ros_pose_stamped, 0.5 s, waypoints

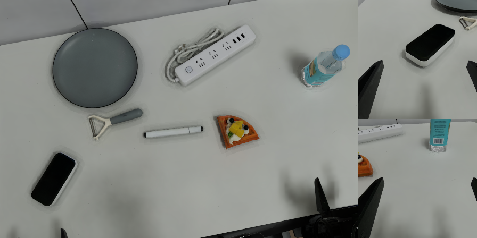R 122 -332 104, 100 -2 -9, -2 -100 -5, 94. L 119 335 83, 99 4 -16, 4 -100 0, 94. Camera 165 19 836, 21 -4 -98, -19 -98 0
right_pose: {position: {x: 0.1224, y: -0.3321, z: 0.1037}, orientation: {x: -0.738, y: 0.022, z: -0.674, w: 0.010}}
right_gripper: {position: 0.0942}
left_pose: {position: {x: 0.1190, y: 0.3351, z: 0.0830}, orientation: {x: -0.761, y: -0.013, z: -0.649, w: 0.013}}
left_gripper: {position: 0.0942}

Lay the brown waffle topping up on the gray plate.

left_pose: {position: {x: 0.1445, y: 0.3037, z: 0.1328}, orientation: {x: -0.800, y: 0.087, z: -0.592, w: -0.042}}
